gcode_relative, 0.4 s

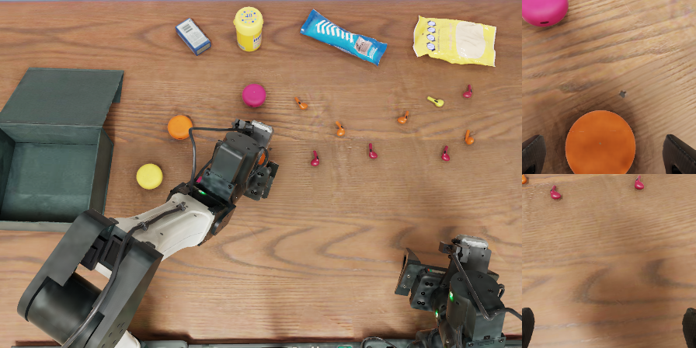R 158 -261 112, 75 -10 -66, -17 -98 -4, 91. L 361 38 46, 63 -30 -71, -42 -91 1, 70. Camera 31 31 906, 33 -1 -94, -1 -100 1

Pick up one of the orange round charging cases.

T2 G91 G1 X7.3 Y-2.8 Z-19.3 A0.1 B0.3 C0.0 S68.4
